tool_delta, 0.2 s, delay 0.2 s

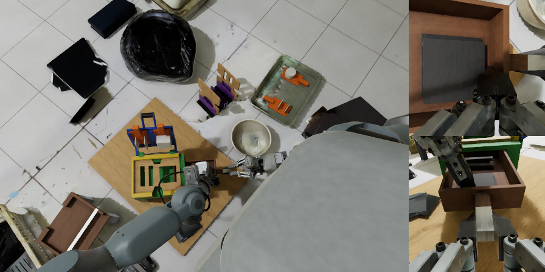R 77 1061 206, -92 38 -8, -8 0 100, 16. L 37 1062 194, 28 86 43, 93 -35 8, 0. Camera 1200, 0 95 31, 100 0 0

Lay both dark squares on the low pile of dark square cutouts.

R500500500500500500484 L506496486515500507515
